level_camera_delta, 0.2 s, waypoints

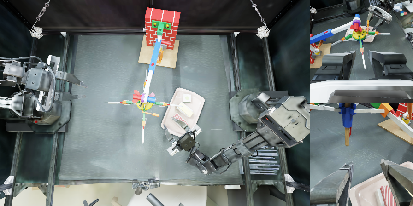R 68 753 97, -59 25 77, 77 -13 63, 37. L -210 537 166, 81 58 -5, -17 14 -98, 21. Camera 877, 1 97 23, 100 -1 0

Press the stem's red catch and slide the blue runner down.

R481507495511497521501 L503502498499500501501
